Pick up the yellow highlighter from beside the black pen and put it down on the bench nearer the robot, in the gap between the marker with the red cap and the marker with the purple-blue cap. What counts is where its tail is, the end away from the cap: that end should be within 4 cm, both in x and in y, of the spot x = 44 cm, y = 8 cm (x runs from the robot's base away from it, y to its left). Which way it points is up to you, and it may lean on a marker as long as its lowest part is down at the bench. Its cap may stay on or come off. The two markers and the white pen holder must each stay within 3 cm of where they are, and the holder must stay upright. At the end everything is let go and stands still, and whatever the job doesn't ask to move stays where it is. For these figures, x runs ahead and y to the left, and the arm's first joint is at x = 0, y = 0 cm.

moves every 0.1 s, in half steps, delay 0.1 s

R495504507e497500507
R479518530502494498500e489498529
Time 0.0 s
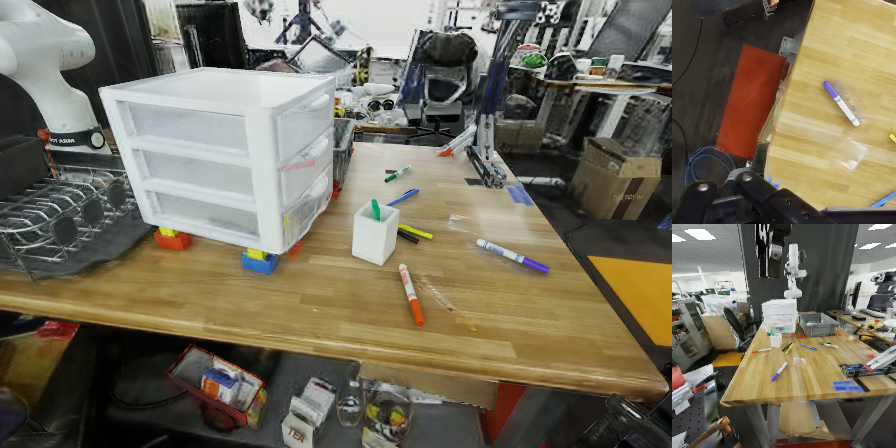C533 R627502378493599486402491485088e645424268

R455542561505486495500e475498562
R421572598507474493500e458500601
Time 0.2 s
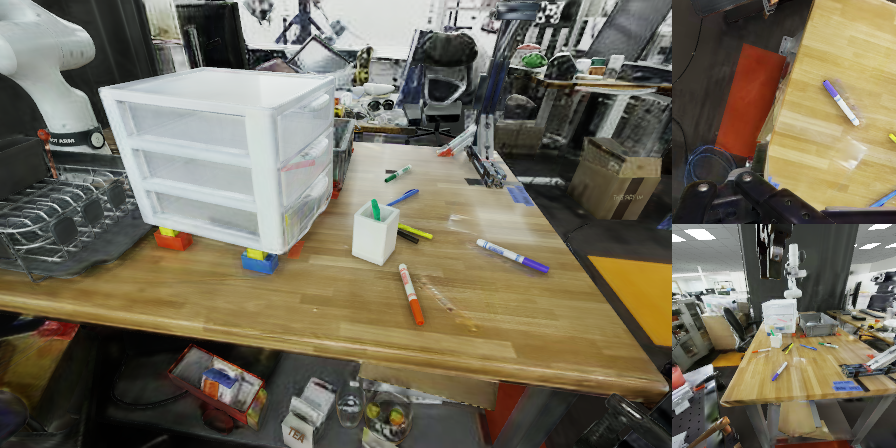C533 R625503380494599486402491484088e644424269

R388606629508464488500e437506640
R359640649508456488500e416520672
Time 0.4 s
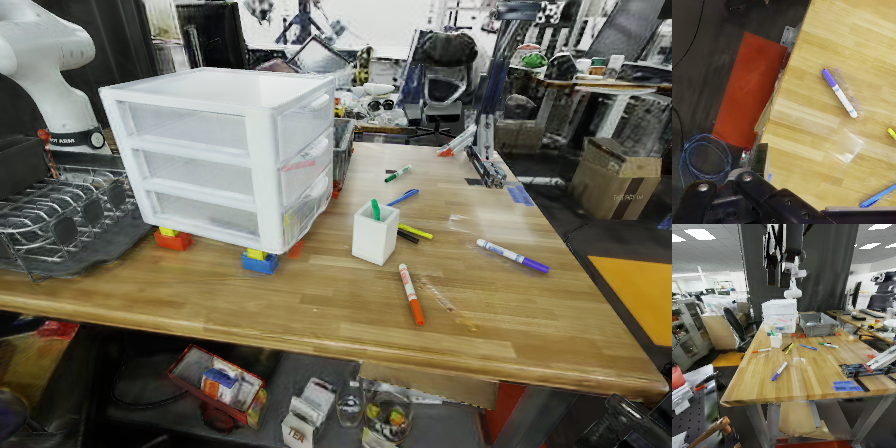C533 R620508385496599489403493478088e642424274

R332672656508450488500e398540692
R375632617504462491500e421538651
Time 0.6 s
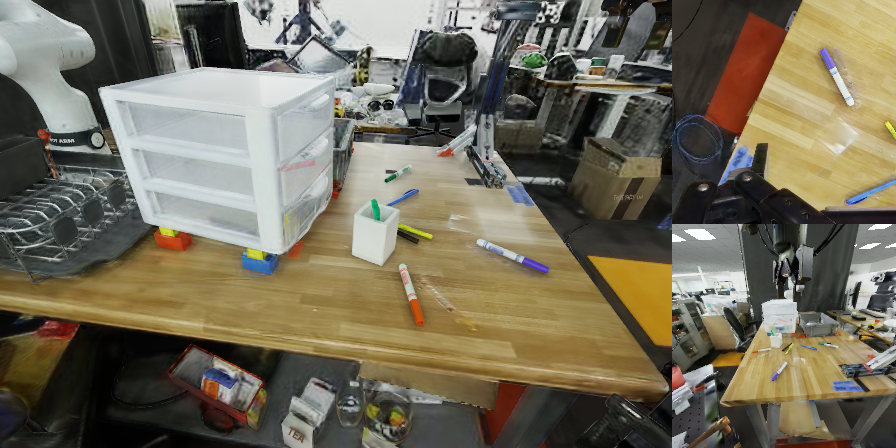C533 R608518394499600492406497467088e637425284

R364650609505460493500e412556651
R346668600507454497500e401576647
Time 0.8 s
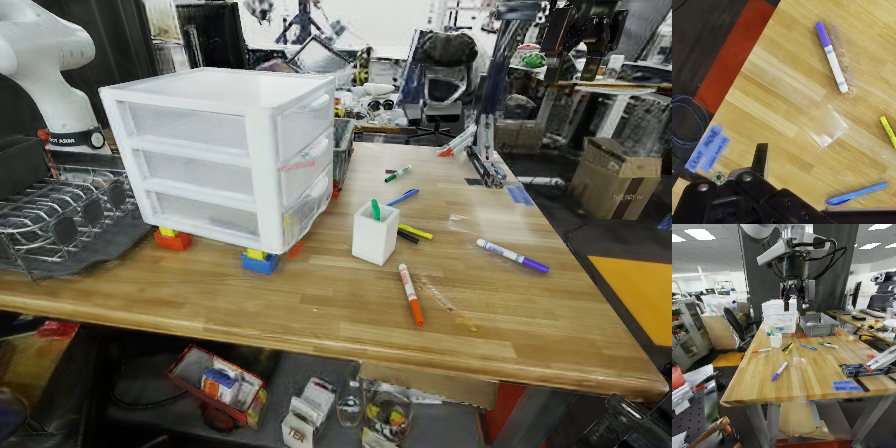C533 R596531402502600493409499458088e630427296

R313700588508446499500e388598649
R355656564506460499500e412582614
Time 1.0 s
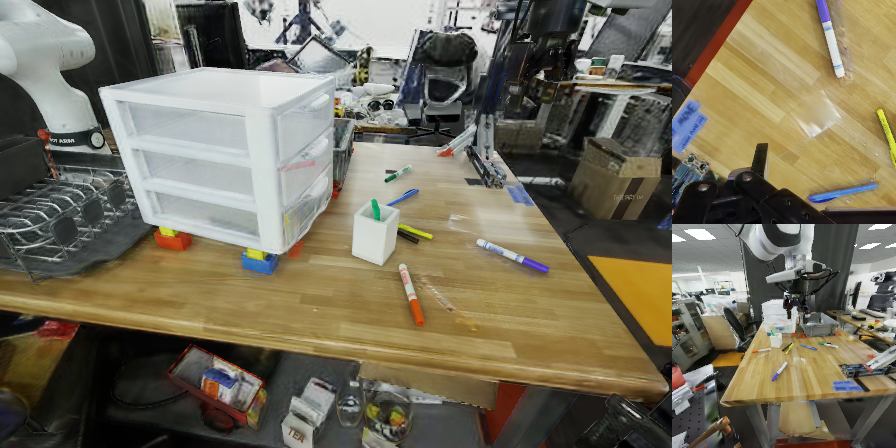C533 R585543407503600495415500448088e624432305

R350676546504460499500e409598611
R352680534505458503500e411608598
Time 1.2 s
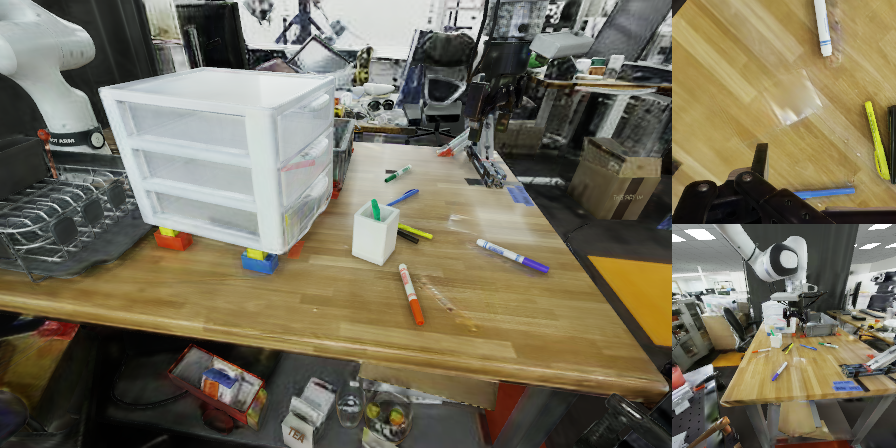C533 R572558409504600497421501439088e616438314

R344690517505456505500e409618590
R352686501505460505500e413620577
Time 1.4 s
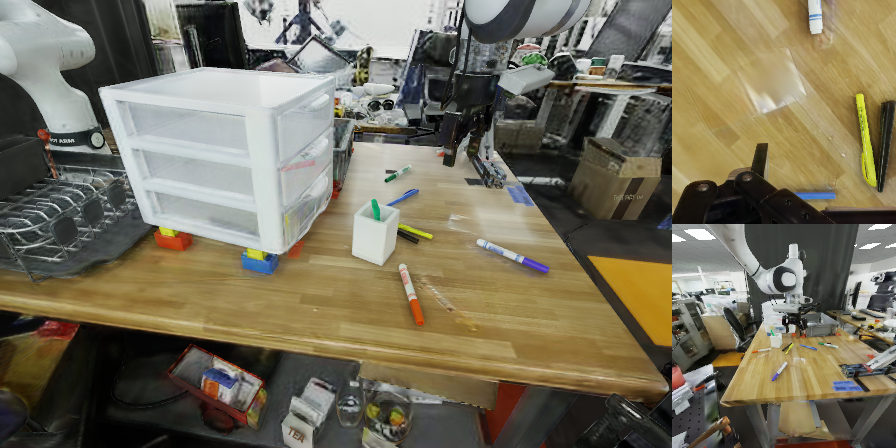C533 R565567410503600497426501433088e612443319

R377660497503468506500e428608562
R415610504503476506500e451582544
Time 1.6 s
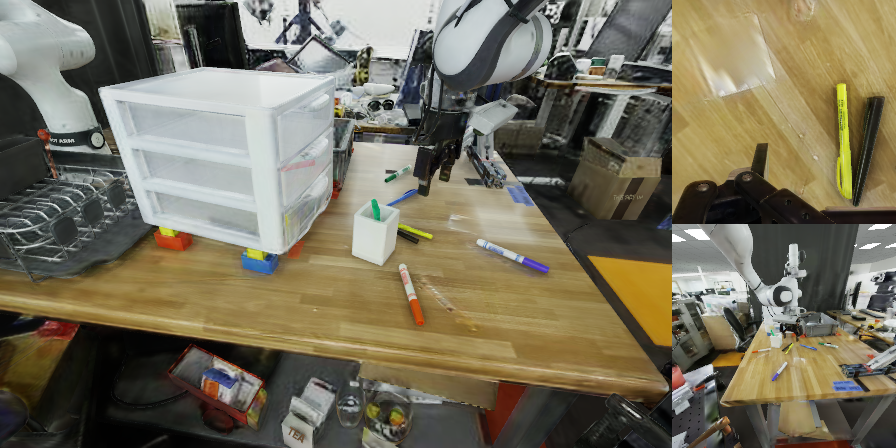C533 R551585407502600498435500424088e604452325

R455554519503486504500e475550527
R479514528505492503500
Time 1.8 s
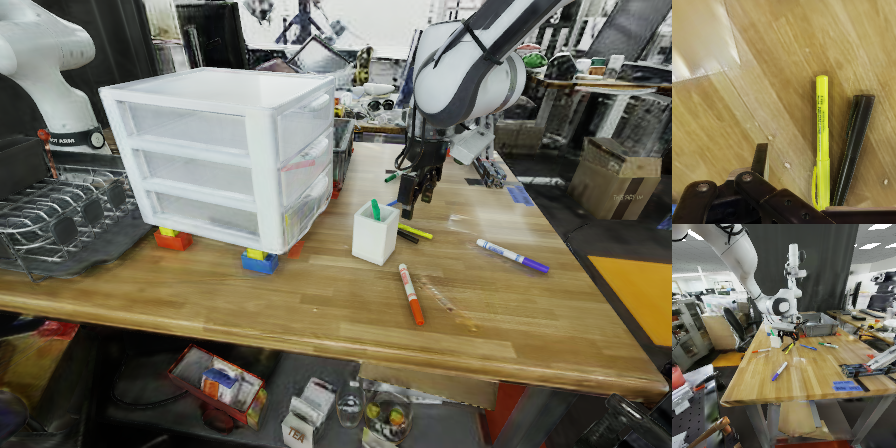C533 R545595405501600498439499421088e600458328

R489492529504496501500
R494488523
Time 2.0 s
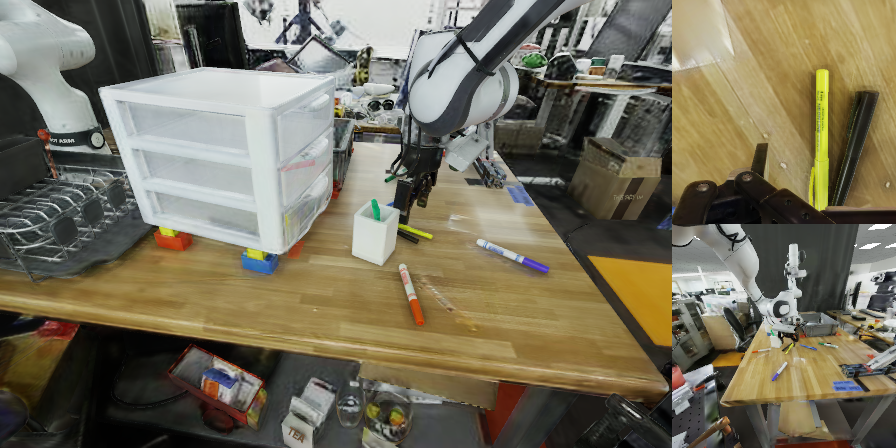C533 R543597406501600498440499420088e599460329

R497492519
R499494516
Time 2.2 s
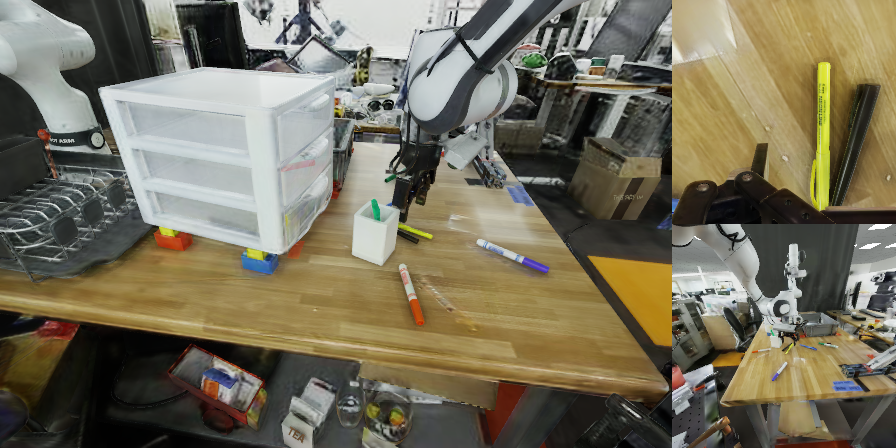C533 R543596407500600499440499420088e599460329

R501496514
R502500510
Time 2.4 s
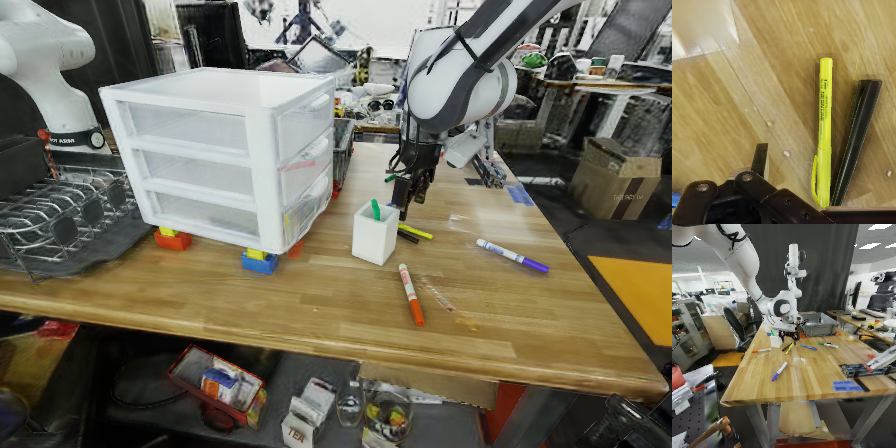C533 R542596407500600499440500420088e599460329

R503502506
R502504502
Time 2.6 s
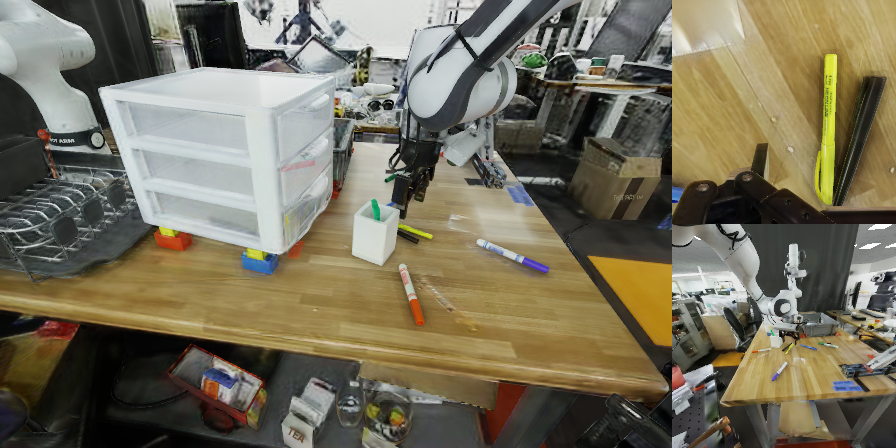C533 R542595408500600500441500419088e599460329

hold
hold
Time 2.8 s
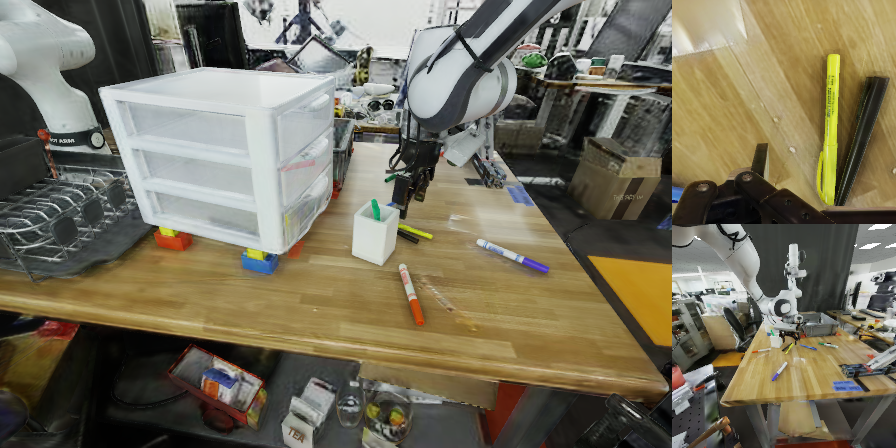C533 R543595409500600500441500419088e599461329

hold
hold
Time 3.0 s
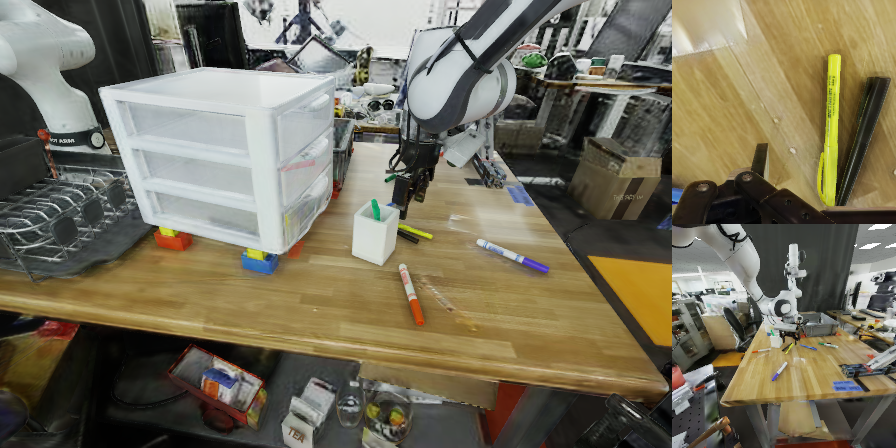C533 R543596409500600500441500419088e599461329

hold
hold
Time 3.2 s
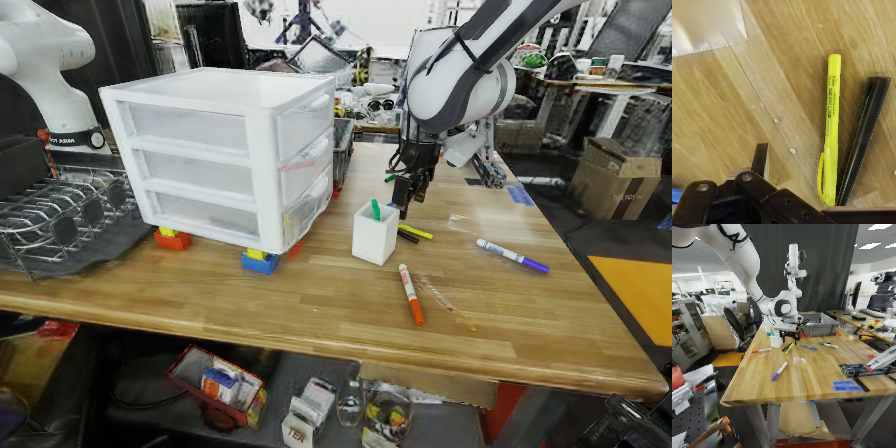C533 R543596409500600500441500419088e599461329

R502504498500498500460
R503510495500496500460
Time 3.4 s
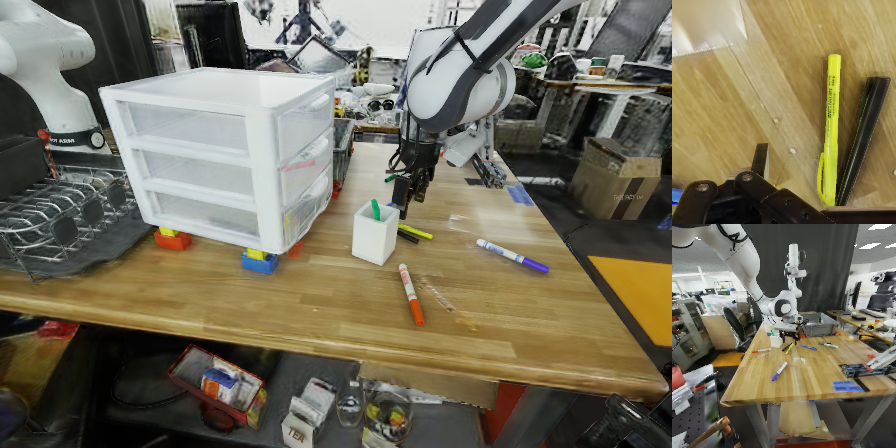C533 R543596409500600500441500419086e599461329

R503516495500496500460
R503520493500496502460
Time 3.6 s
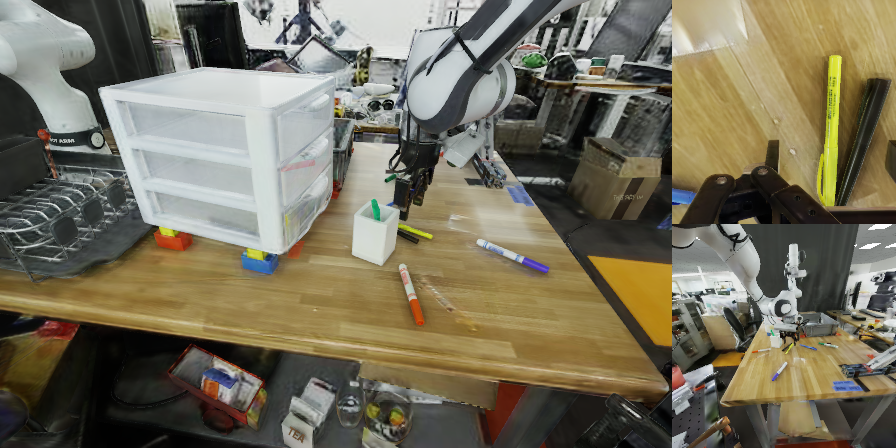C533 R543596409501600500441500419074e599461329

R503522495500496502460
R503522495500496502467
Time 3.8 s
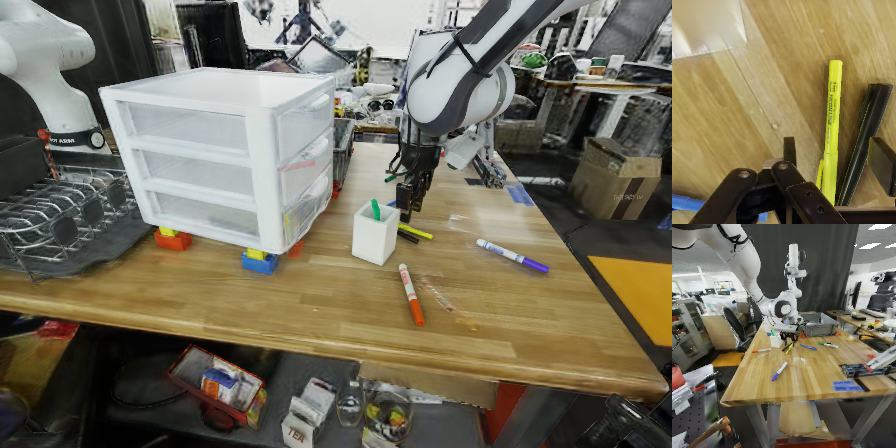C533 R543597408501600499442500418049e598462330

R502522498501496504478
R498520498503496504487
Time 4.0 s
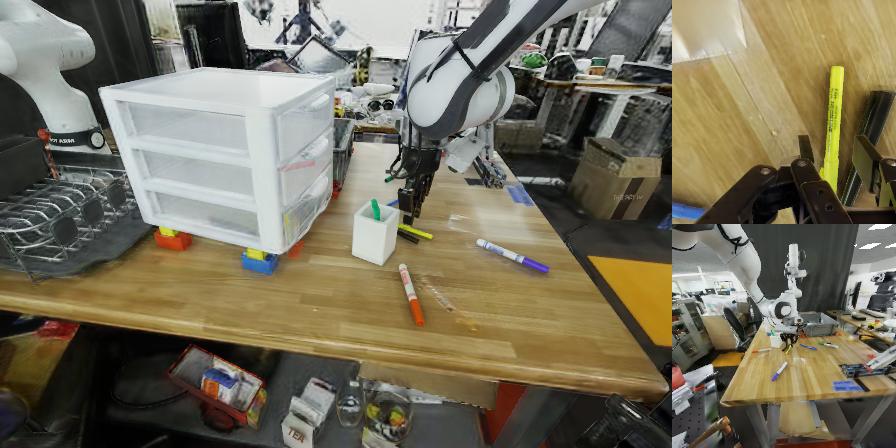C533 R544599407502600498443500418029e598462330

R496520499503496504500
R494522499503498504500
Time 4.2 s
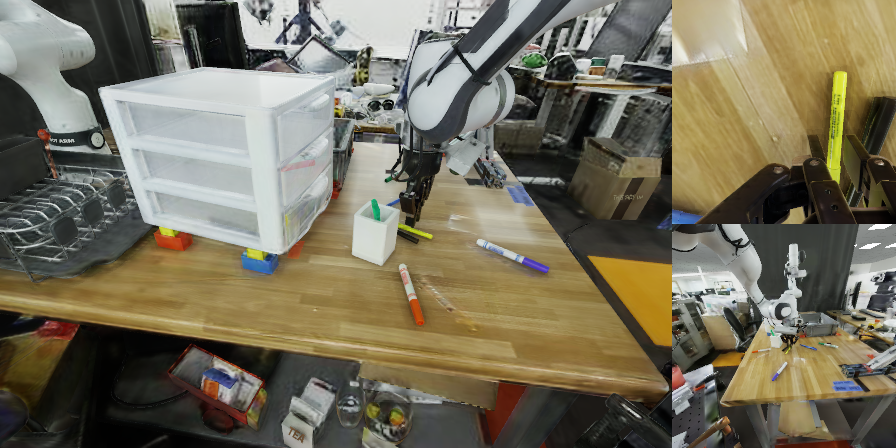C533 R545600407502600498444500417021e598463331

R492522500503498506500
R490522502503498506500
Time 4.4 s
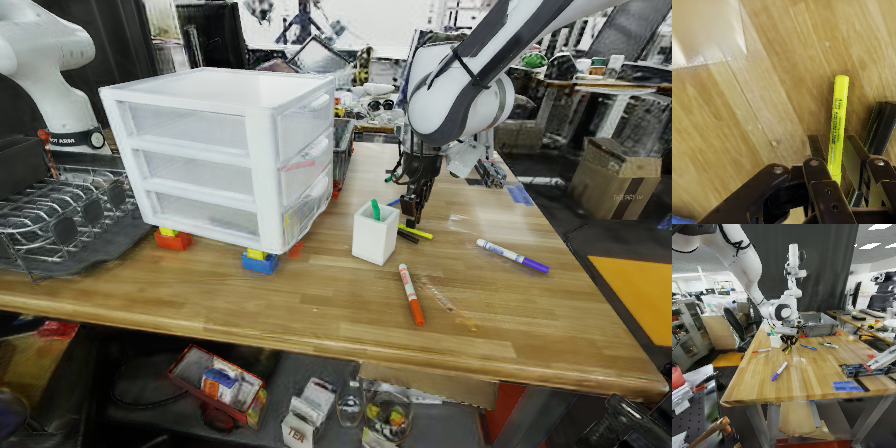C533 R545602407502600498445500417021e598464331

R490522502503500506500
R491520504503500506500
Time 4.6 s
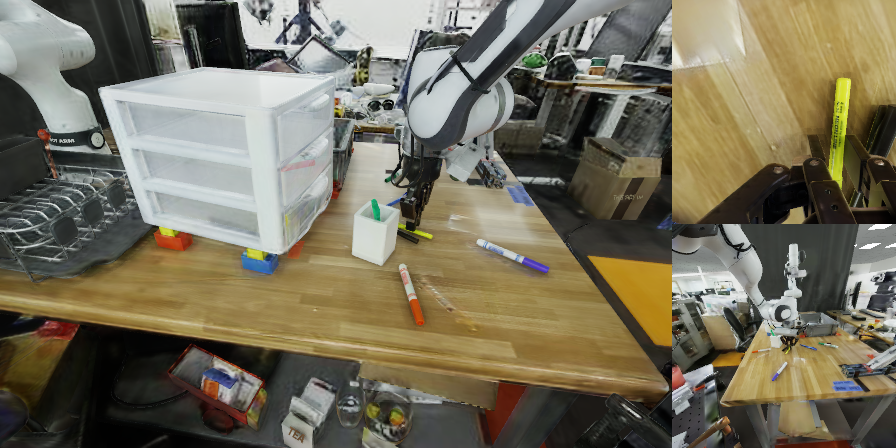C533 R545603407502600498445500417021e598464331

R489518504503500506500
R489516504503500506500
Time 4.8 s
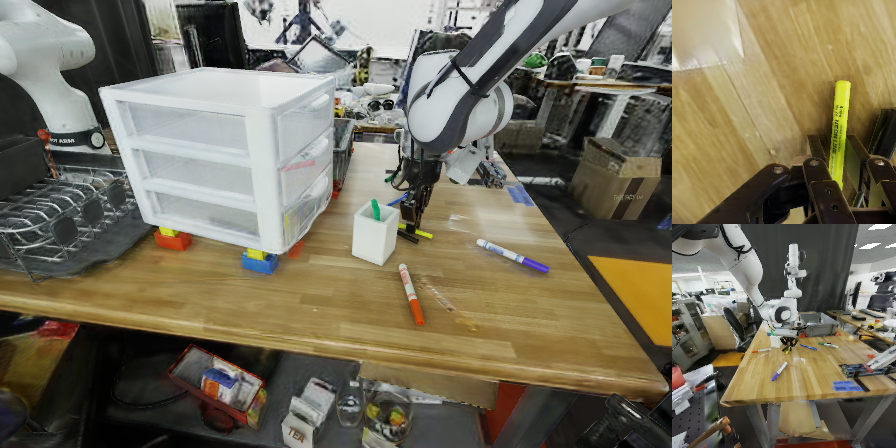C533 R545605407502600498445500416021e598465332

R489514504503500506500
R489516504503500506500
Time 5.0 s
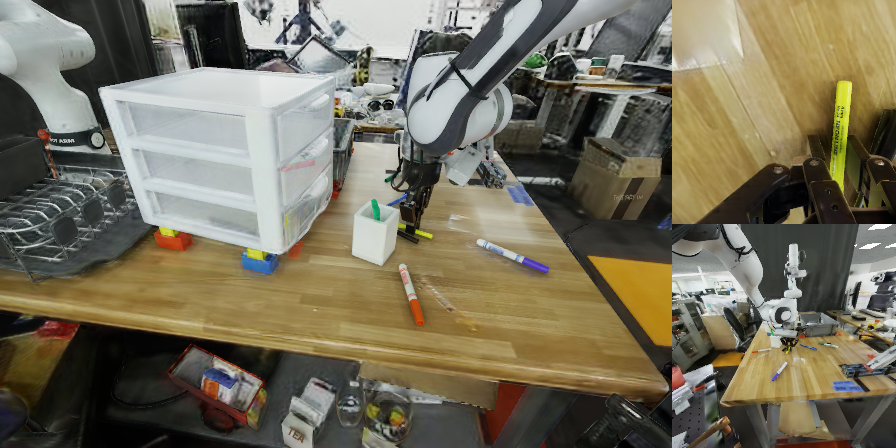C533 R545605407502600498445500416021e597466332

R491520504503500506500
R491522504503500506500
R500500500500500500500
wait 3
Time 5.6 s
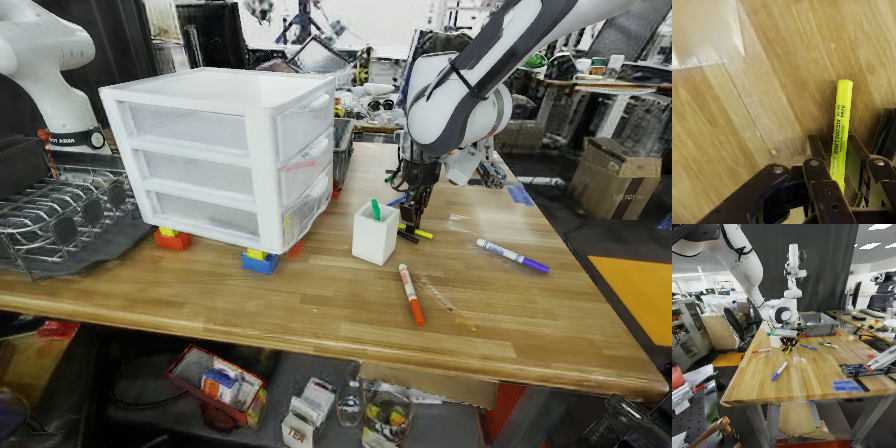C533 R545605407502600498445500416021e597466332

hold
hold
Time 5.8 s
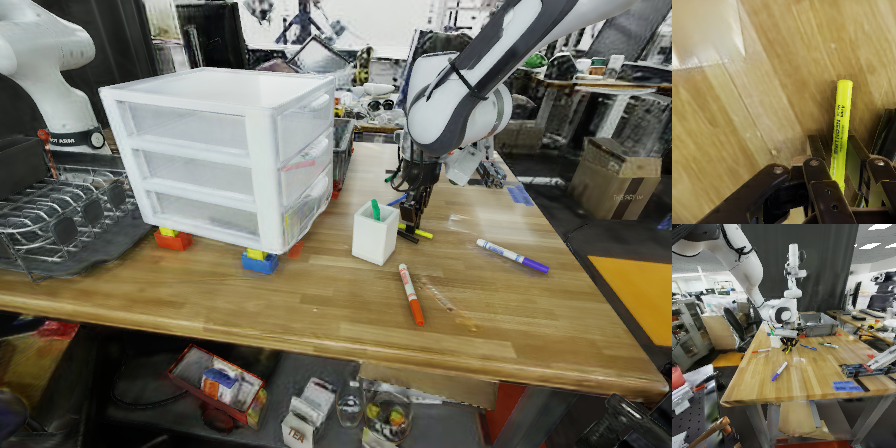C533 R545605407502600498445500416021e597466332

hold
R498500498500500500478
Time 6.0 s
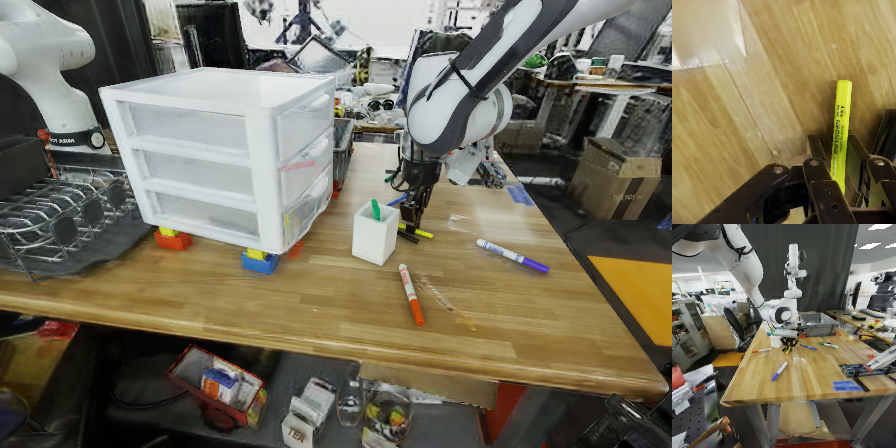C533 R545605407503600498445500416021e597466332

R498498498500500500478
R498498498500500500482
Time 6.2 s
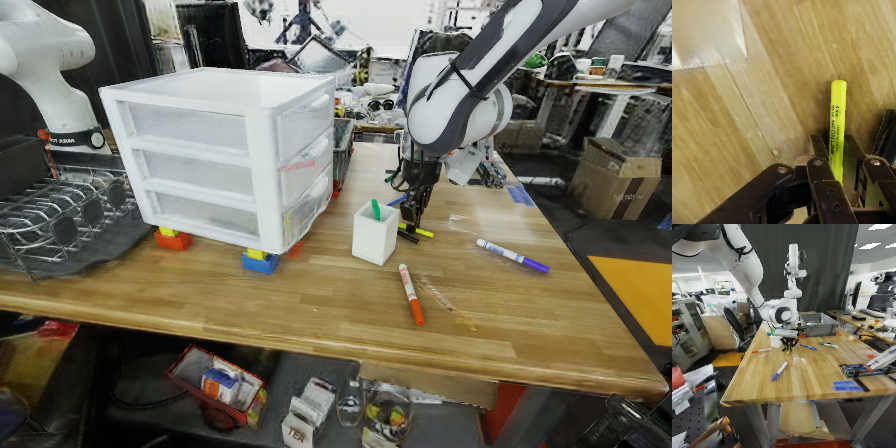C533 R545605407503600498445500416013e597466332

R498498498500502500490
R500498498500502500490
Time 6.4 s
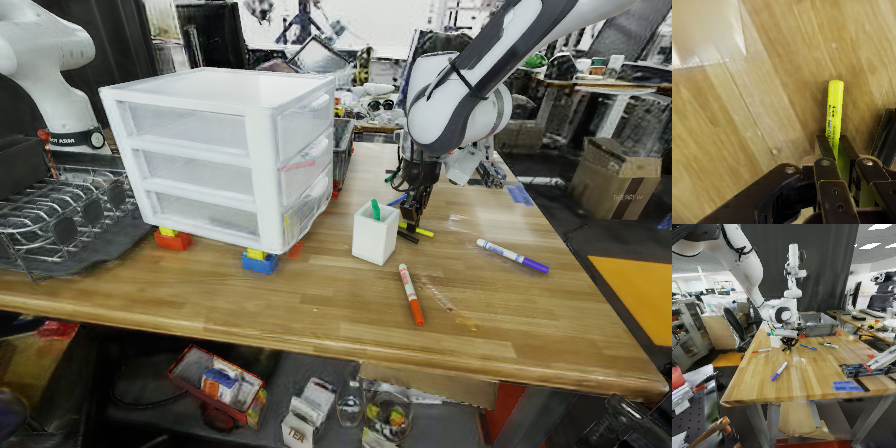C533 R545605407503600498446500416010e597466332

R500496500500502500490
R500484500
R500470500
R501446496
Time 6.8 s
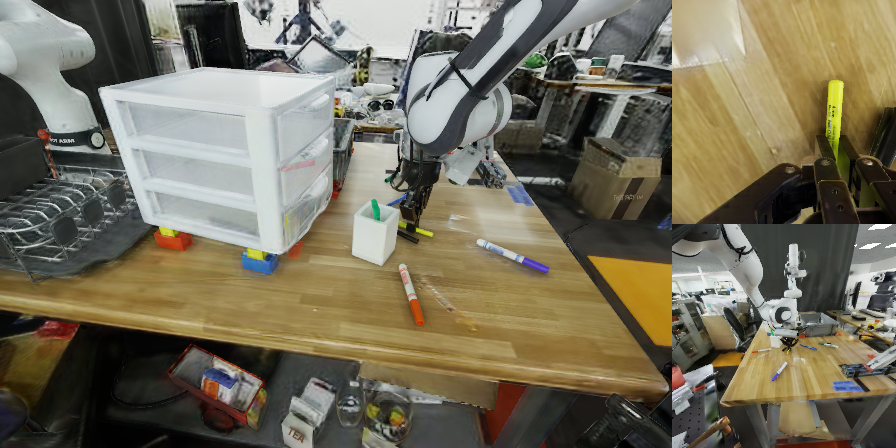C533 R545605407503600498445500416010e597466332

R504422491
R517406462500502500490
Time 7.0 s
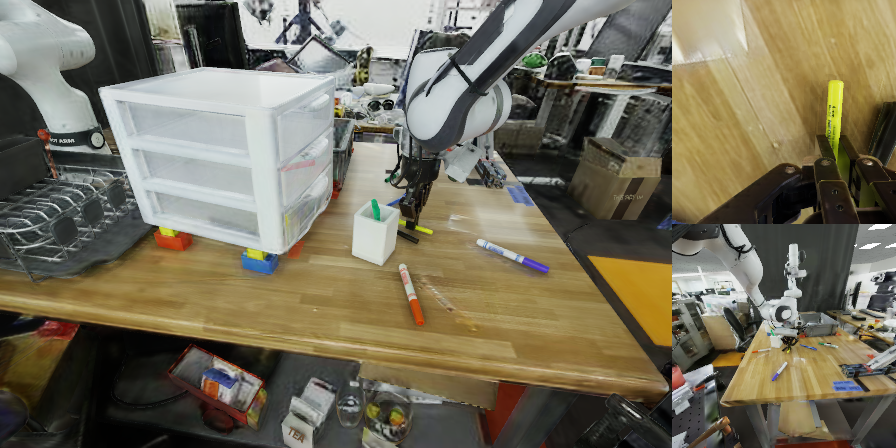C533 R544602408502600498445500416009e598464331

R530400433500504502490
R545426404500506500490
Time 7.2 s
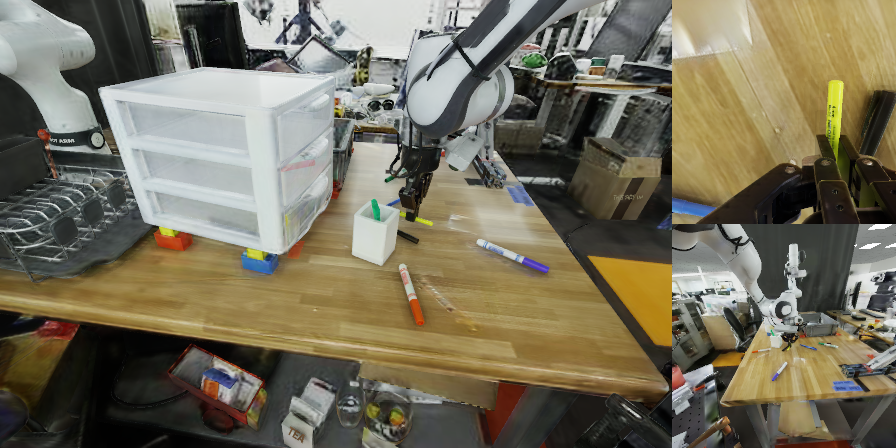C533 R544597408502600499445500417009e599461329

R556450384500508500490
R559470379500510500490
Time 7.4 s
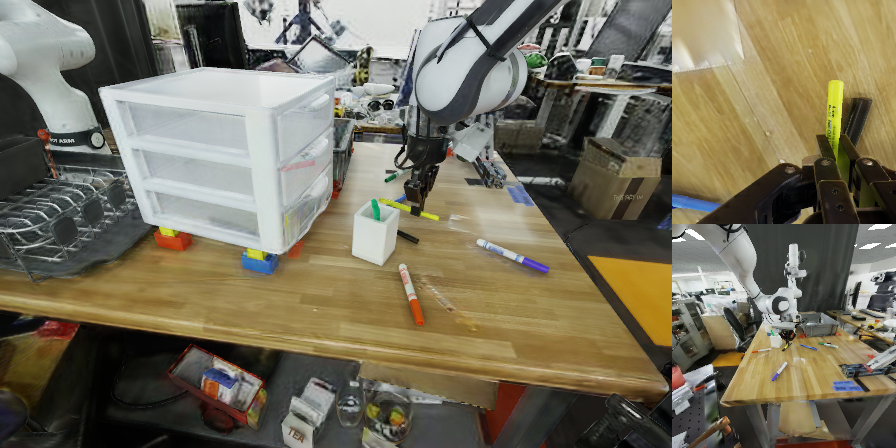C533 R546592403502600498444500417009e601455326

R547482406502508502490
R544486408505508503490
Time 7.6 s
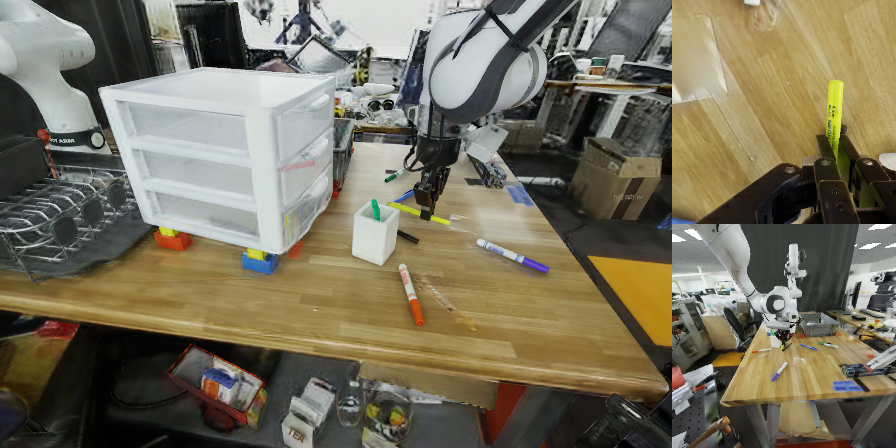C533 R549590395503600497442499418009e603451323

R543486406505508503490
R546486400505508503490
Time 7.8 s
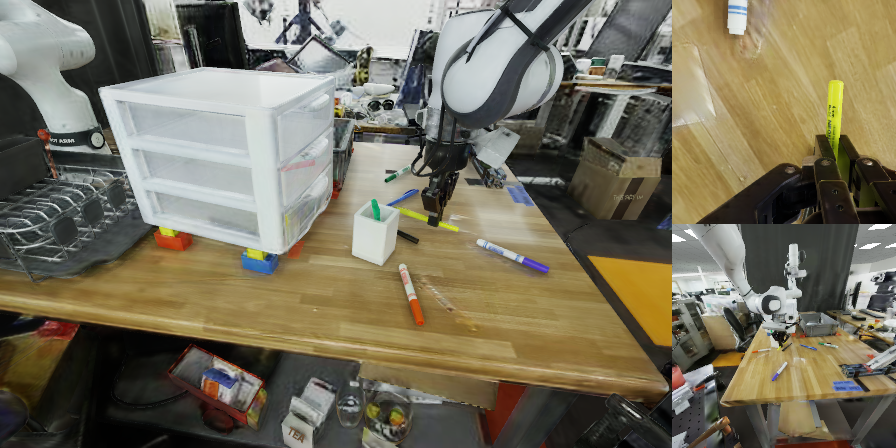C533 R552591390503600497441499419009e604448320

R548498395505510503490
R548506395505512505490
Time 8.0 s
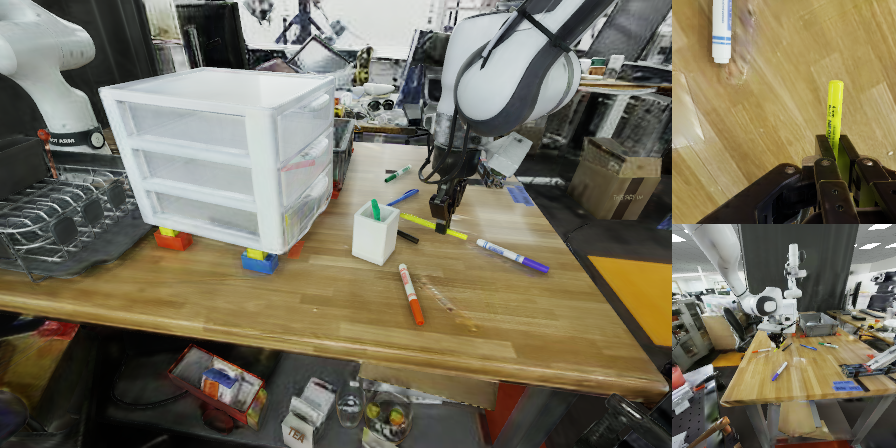C533 R554591384503600497440499420009e605445318

R539506417505510505490
R533518435505512505490
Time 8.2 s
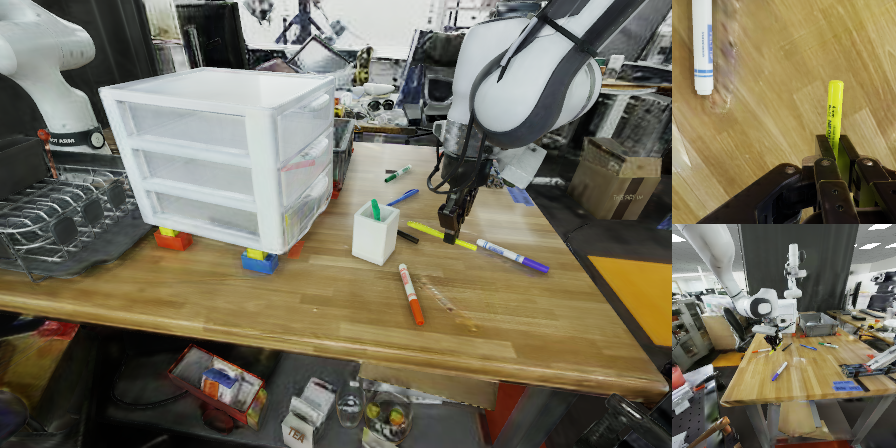C533 R557593378503600497438499422009e606443316

R525526450505512505490
R520522464505510505490
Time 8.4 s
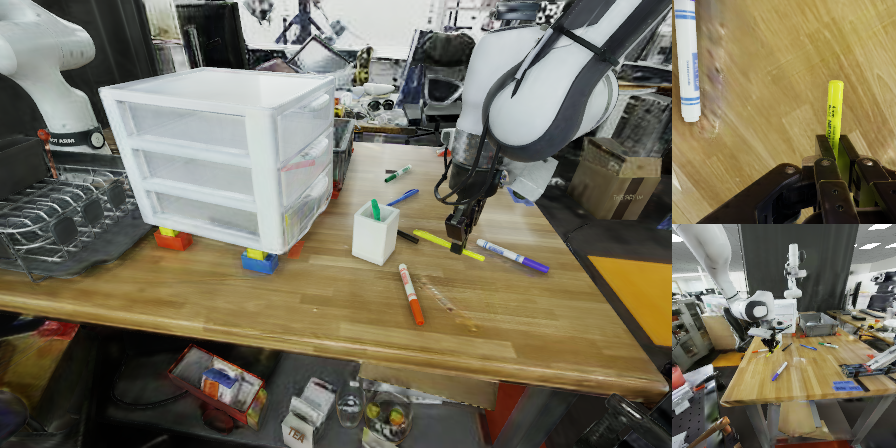C533 R559595374502600497436499423009e606443315

R513526473505512505490
R509528482505512505490
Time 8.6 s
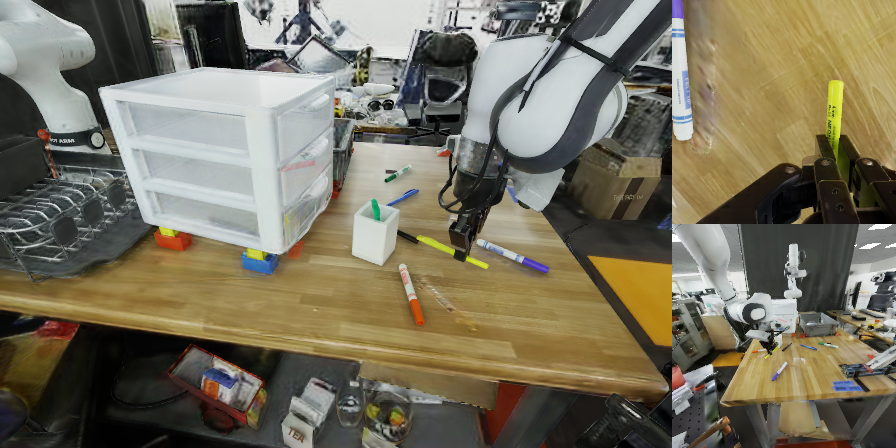C533 R560596372502600497435499424009e606443315

R506526489505512503490
R506526491505512503490
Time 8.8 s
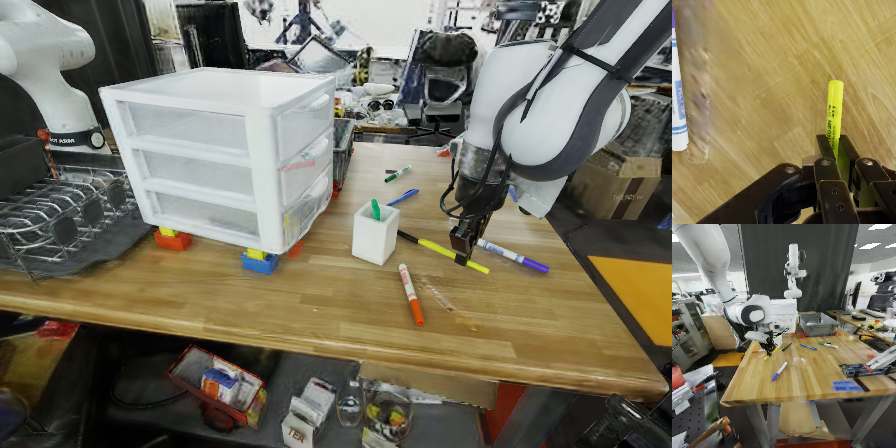C533 R560598370502600498433499425009e605443315

R507524495505512503490
R507520497505512503490
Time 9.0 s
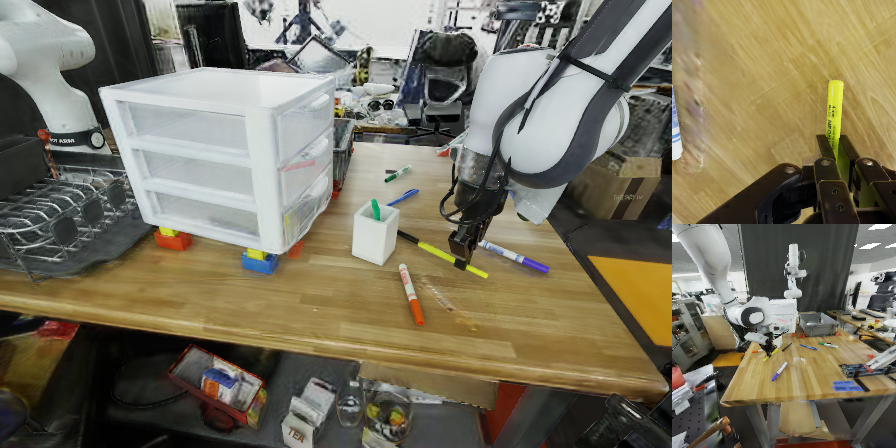C533 R560600370501600498432499427009e605444316

R508520499505510503490
R508518500505508503490
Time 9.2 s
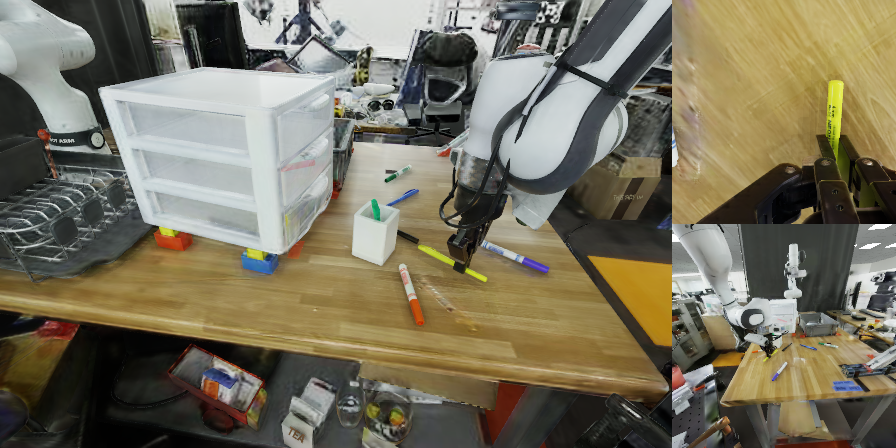C533 R560602369501600498431499428009e604445316

R506516501505506503490
R506516501504504501490
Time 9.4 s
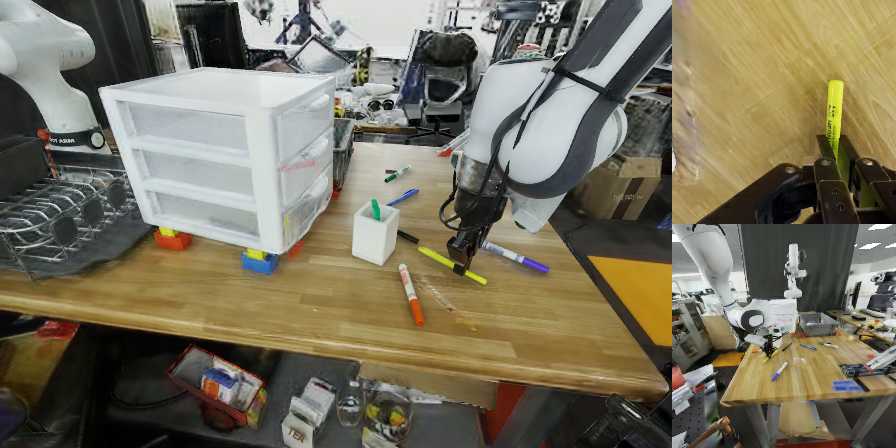C533 R560603369501600498430499429009e604446317

R506512501504504501490
R505510503504504501490
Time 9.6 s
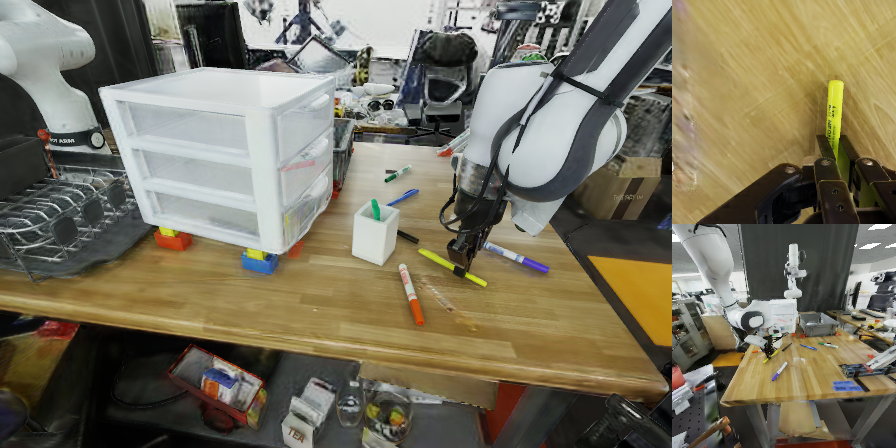C533 R560604369501600498430499429009e603446317

R505508505505504503490
R503506506505504503490
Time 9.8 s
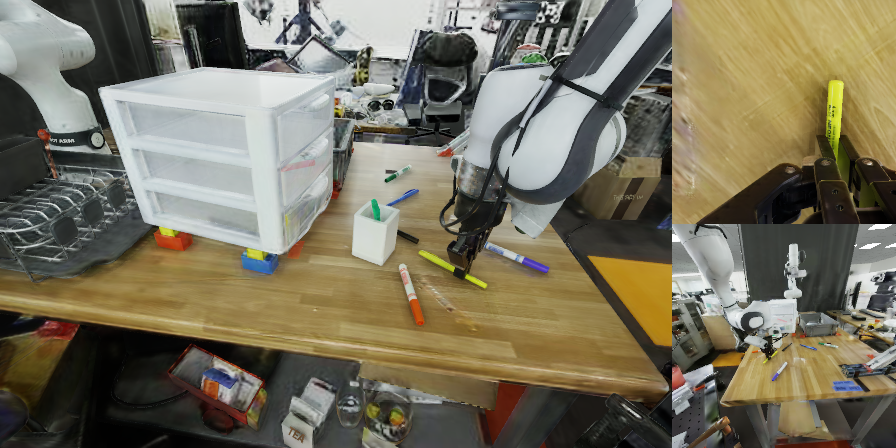C533 R560604369501600497430499429009e603446318

R503504506505504503490
R505502505504504501490
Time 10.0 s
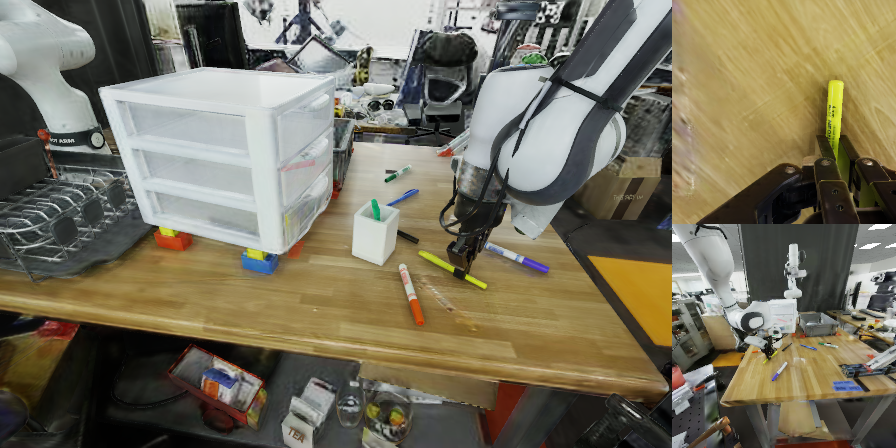C533 R560605369501600498430499429009e603447318

R505502505504504501490
R505502505504504501490
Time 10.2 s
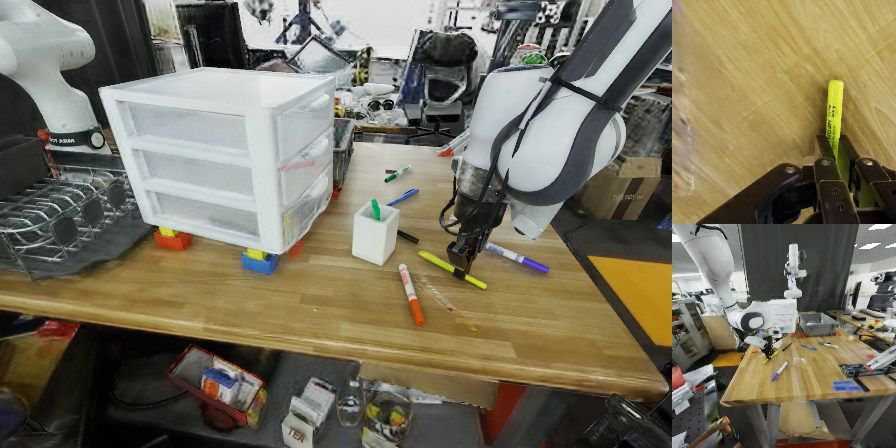C533 R560605369501600498430499429009e603447318

R505502503
R504502499
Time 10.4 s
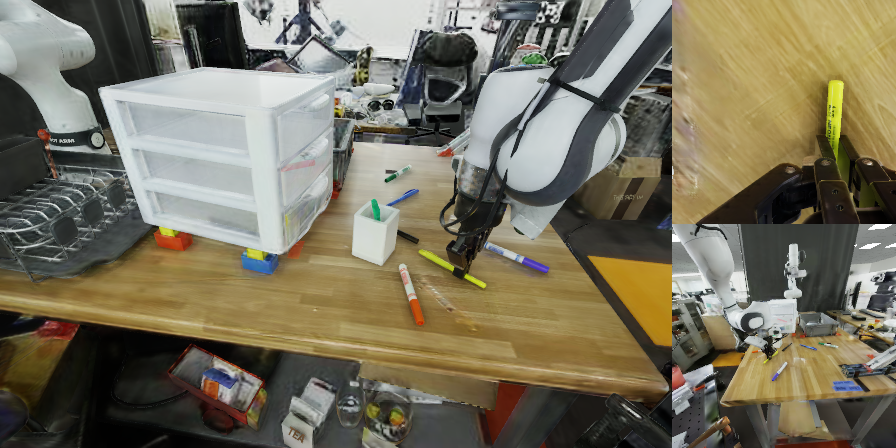C533 R560605369500600498429499430009e602447318

R504502497
R504502497
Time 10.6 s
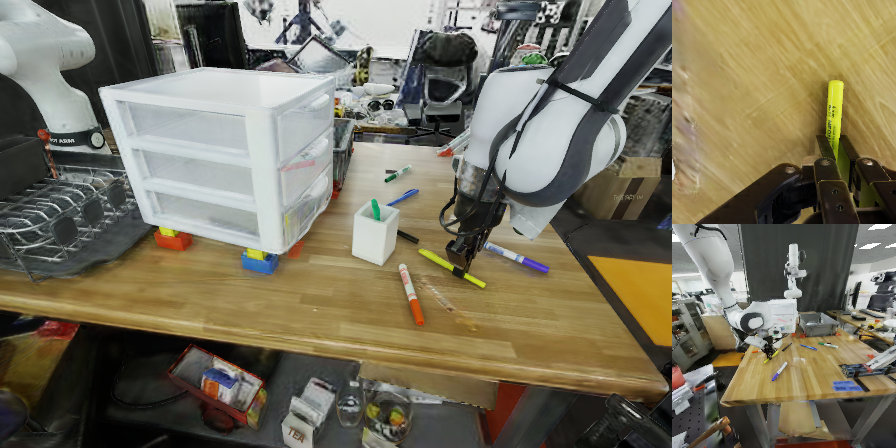C533 R560605370500600499428500430010e602447317

R504502497
R504502497
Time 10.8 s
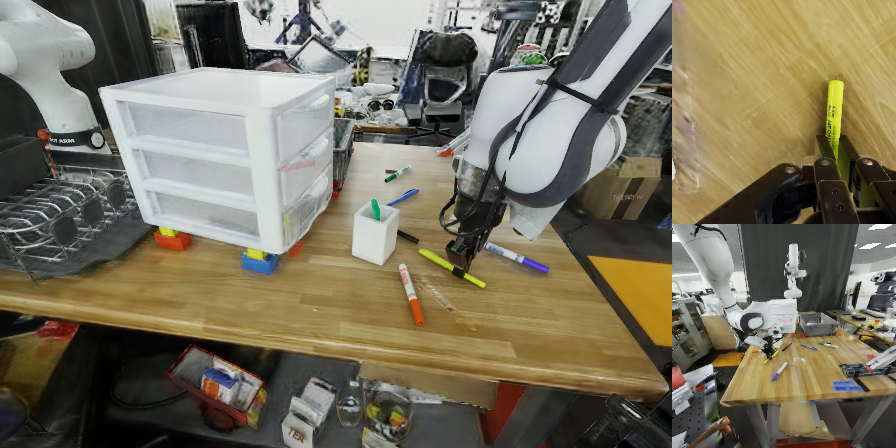C533 R560605370500600499428500430010e602447317

R504500497500498502522
R504498497500498502522
